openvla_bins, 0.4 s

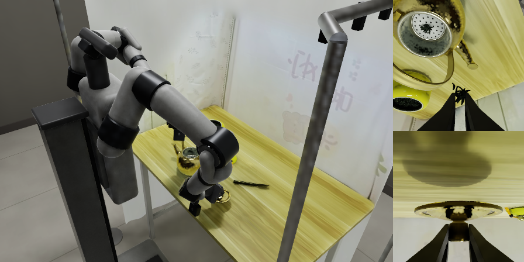R 90 232 1228, 57 28 77, -64 -44 64, 18. L -68 0 1317, -5 60 80, -100 -4 -4, 9. Camera 945, 0 -83 -56

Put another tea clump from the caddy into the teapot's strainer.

128 128 128 128 128 128 0 118 175 132 171 202 163 13
